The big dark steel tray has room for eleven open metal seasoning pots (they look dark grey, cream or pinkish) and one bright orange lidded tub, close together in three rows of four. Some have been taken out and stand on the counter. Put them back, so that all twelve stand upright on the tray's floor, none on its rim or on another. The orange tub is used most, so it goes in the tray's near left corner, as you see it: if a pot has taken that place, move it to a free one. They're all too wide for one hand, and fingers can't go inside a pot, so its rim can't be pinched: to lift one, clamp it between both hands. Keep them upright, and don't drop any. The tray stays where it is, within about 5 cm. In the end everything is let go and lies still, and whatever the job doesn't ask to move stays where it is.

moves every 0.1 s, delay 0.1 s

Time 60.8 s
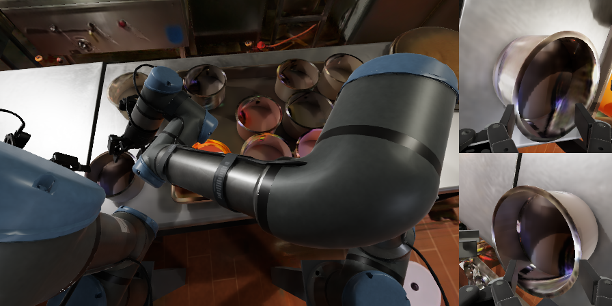C564 R420659322444578472571562532062 L392659310553583518574444539061

R500513500 L501512499
R500512500 L500511500
R500509501 L500507500
R499509500 L500507500
R498508500 L502506500
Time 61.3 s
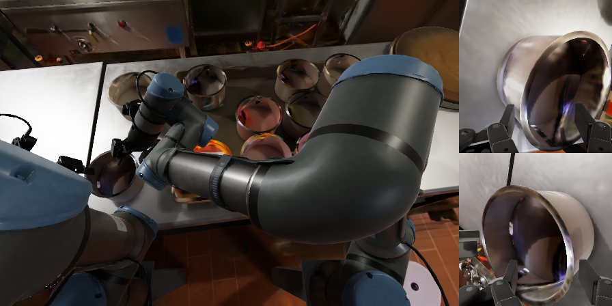C564 R420663322444578472572562532062 L392663310553583518574444539061

R498508499 L502507501
R498508499 L502506501
R498507499 L502506501
R498507500 L502506501
R498506500 L503504501
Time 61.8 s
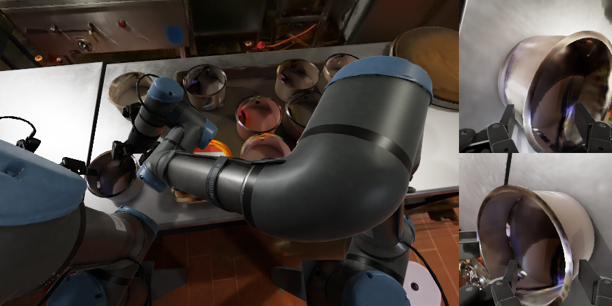C564 R419666322444578472571562532062 L393666310553583518574445539061

R498506500 L503503501
R498505499 L503503501
R498504500 L502503501
R498503499 L503503501
R498503500 L502502501
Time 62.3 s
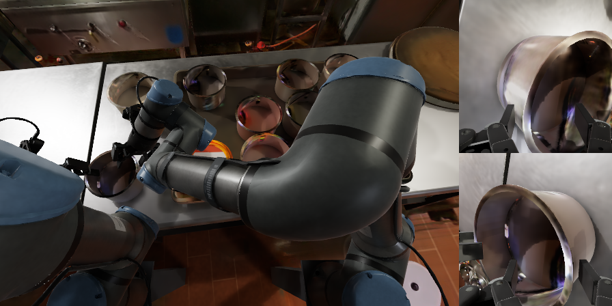C564 R419667322444578472572562532062 L394668310553583518574445539061

R497502500 L502501501
R497501500 L502500501
R497501499 L503500501
R497500499 L503500501
R497500499 L503500501
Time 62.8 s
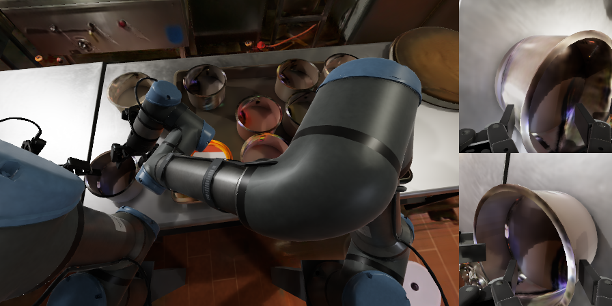C564 R418667321444578472572562532062 L395668311553583518573444539061

R497500499 L503499502
R497500499 L503499502
R496500499 L503499501
R496500498 L504499501
R496500498 L504500501
